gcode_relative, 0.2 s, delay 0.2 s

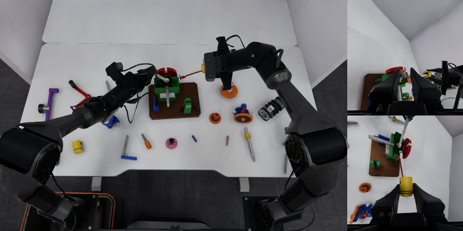R 451 -127 203, 40 41 -82, 85 16 49, 32. L 438 78 192, 78 -57 -27, -17 -60 78, 25. Camera -1 3 849, 39 -1 -92, 1 -100 2

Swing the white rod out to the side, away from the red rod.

T1 G91 G1 X-0.9 Y3.8 Z-1.8 A0.0 B0.0 C0.0 S0.0
T2 G91 G1 X-0.6 Y4.4 Z-5.5 A-3.0 B2.0 C-0.2 S24.0
